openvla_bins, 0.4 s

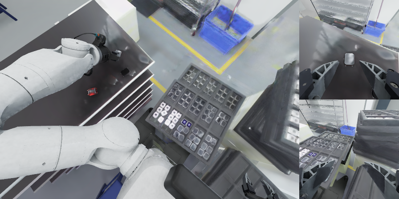R 528 404 606, 27 -60 75, 94 33 -8, 79. L -192 -244 628, 21 -40 89, 94 32 -8, 55. Camera 939, 0 -25 -97

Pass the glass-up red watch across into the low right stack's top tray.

128 128 128 128 128 128 255 131 128 137 127 129 131 172
